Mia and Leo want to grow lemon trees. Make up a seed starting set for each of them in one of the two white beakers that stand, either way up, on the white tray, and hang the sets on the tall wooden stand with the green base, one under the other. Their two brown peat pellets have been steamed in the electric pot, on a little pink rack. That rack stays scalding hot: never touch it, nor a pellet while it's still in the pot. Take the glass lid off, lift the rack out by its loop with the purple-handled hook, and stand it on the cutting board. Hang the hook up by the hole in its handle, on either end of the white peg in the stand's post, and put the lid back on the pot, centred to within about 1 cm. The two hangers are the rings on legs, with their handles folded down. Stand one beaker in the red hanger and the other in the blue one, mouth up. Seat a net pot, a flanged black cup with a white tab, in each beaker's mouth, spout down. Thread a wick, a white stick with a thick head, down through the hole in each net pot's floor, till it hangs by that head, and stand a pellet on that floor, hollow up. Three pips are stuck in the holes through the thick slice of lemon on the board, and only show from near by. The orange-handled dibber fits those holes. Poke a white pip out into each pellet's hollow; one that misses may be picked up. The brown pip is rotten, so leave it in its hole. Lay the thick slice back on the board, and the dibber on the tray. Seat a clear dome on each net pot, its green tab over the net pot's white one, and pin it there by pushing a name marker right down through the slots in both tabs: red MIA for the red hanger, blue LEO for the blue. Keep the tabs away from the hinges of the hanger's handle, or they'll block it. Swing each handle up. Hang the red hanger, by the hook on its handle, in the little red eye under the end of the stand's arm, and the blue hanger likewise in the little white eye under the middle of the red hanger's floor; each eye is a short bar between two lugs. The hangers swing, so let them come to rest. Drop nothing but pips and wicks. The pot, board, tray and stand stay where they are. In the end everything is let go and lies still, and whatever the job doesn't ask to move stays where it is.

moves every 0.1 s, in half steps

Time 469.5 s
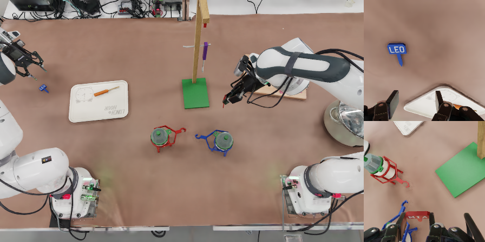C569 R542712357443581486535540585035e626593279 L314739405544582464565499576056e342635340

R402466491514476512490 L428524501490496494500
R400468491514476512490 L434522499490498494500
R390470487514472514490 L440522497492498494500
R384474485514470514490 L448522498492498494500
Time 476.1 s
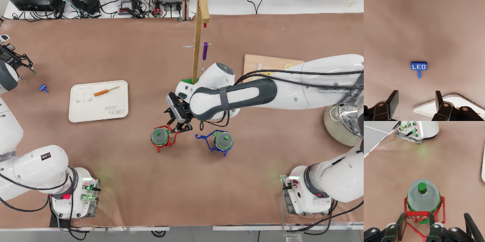C569 R484720328447580471453502588035e606603305 L300742404547579461563501578056e332651342

R488522506
R486520508
R484518508
R484518508
R484518508
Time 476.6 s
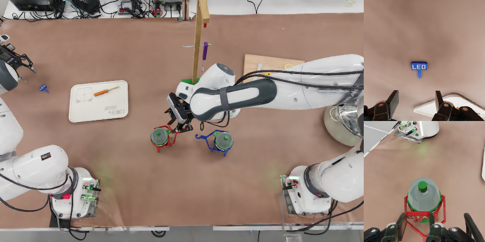C569 R484720328447580471454501589035e606603305 L300742404547579461563501578056e332651342

R484518508
R484516504
R486514502
R486512500
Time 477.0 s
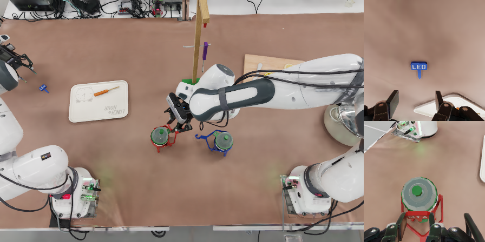C569 R484722329447580472454500589035e605604306 L300742404547579461563501578056e332651342

R490508498
R492504496
R496498494
R500498494
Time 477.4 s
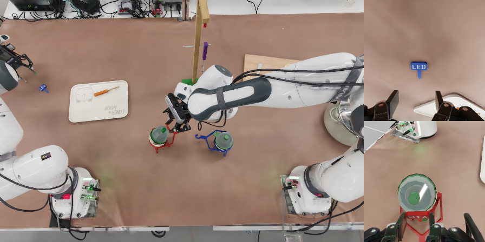C569 R482723329446579471454500589035e604605308 L300742404547579461563501578056e332651342

R502496496
R504496498
R504496498
R504496500
R504496500
R504496500
R504496500
R504496500
R504490500
R504484500
R504478500
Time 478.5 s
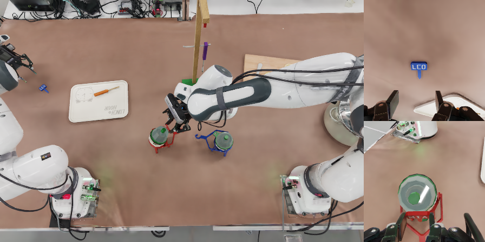C569 R482723329446579471453500588035e604605307 L300742404547579461563501578056e332651342

R504474500
R504468498
R506466498
R506472498
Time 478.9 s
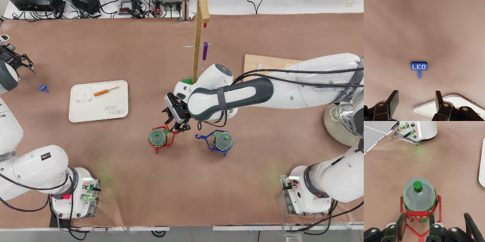C569 R481720329446579472453499588035e605605306 L300742404547579461563501578056e332651342

R508480498
R508486500
R508486500
R508486500
R508486500
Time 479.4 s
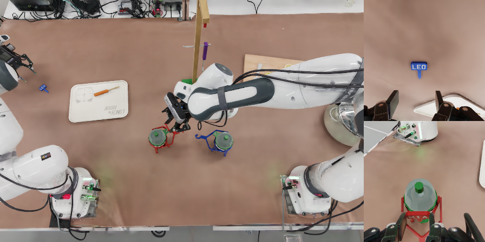C569 R481719328446579471453499588035e605604306 L300742404547579461563501578056e332651342

R508488502
R508490504
R508496506
R508500504
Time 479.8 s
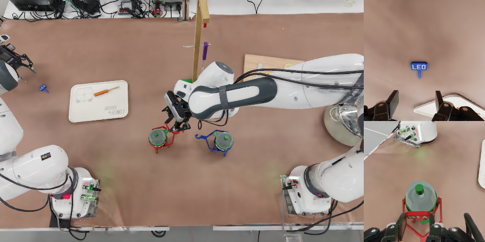C569 R482717328446579471454500589035e606603305 L300742404547579461563501578056e332651342

R506506502
R506506500
R504506500
R502504500
